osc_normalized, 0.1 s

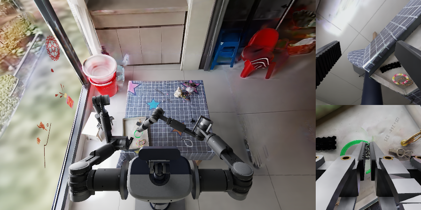R 474 183 66, 19 43 -88, 92 -40 1, 6. L 446 413 159, -9 -1 -100, 66 -75 -5, 74. Camera -157 -2 1401, 55 1 -84, 0 -100 -1

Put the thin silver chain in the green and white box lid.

[-0.007, -0.008, -0.034, -0.005, 0.004, -0.001, 1.00, 0.000, 0.000, 0.000, 0.000, 0.000, 0.000, -0.96]
